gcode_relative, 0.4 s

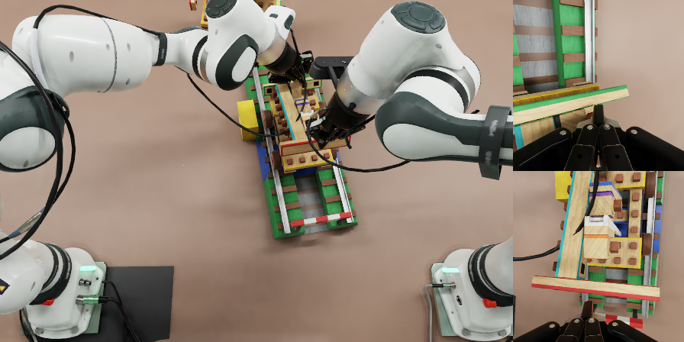R 249 -115 299, -7 22 -97, 19 -95 -23, 0. L 476 -92 199, 10 -52 -85, 16 -83 53, 0. Camera -93 19 1035, 35 1 -94, 0 -100 -1

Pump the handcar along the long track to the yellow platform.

T1 G91 G1 X0.3 Y0.1 Z0.7 A0.2 B-0.3 C0.0 S0.0
T2 G91 G1 X0.2 Y-0.3 Z0.6 A0.1 B0.0 C-0.1 S0.4
